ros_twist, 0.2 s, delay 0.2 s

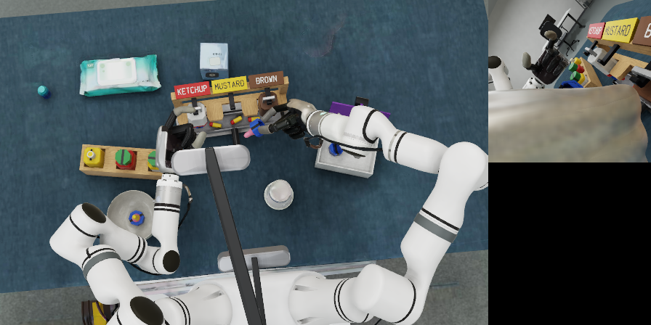R 395 -52 223, 8 98 -16, 60 -18 -78, 36, tips -18 94 121, -34 129 145, -32 81 87, -42 81 67, -56 83 54. L 401 92 284, 34 -70 62, 94 28 -20, 54, tips -2 88 128, 12 138 147, 18 80 84, 35 78 77, 50 82 63. Camera 63 27 1569, 18 -2 -98, -11 -99 0

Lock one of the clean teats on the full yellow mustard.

right_twist: {linear: {x: 0.022, y: 0.085, z: 0.055}, angular: {x: 0.24, y: 0.12, z: -0.09}}
right_gripper: {position: 0.000}
right_thumb: {thumb_x: 0.000, thumb_y: 0.000, thumb_z: 0.000}
right_index: {index_x: 0.000, index_y: 0.000, index_z: 0.000}
right_middle: {middle_x: 0.000, middle_y: 0.000, middle_z: 0.000}
right_ring: {ring_x: 0.000, ring_y: 0.000, ring_z: 0.000}
right_little: {little_x: 0.000, little_y: 0.000, little_z: 0.000}
left_twist: {linear: {x: 0.002, y: 0.002, z: 0.000}, angular: {x: 0.02, y: 0.00, z: 0.00}}
left_gripper: {position: 0.060}
left_thumb: {thumb_x: 0.000, thumb_y: 0.000, thumb_z: 0.000}
left_index: {index_x: 0.000, index_y: 0.000, index_z: 0.000}
left_middle: {middle_x: 0.000, middle_y: 0.000, middle_z: 0.000}
left_ring: {ring_x: 0.000, ring_y: 0.000, ring_z: 0.000}
left_little: {little_x: 0.000, little_y: 0.000, little_z: 0.000}
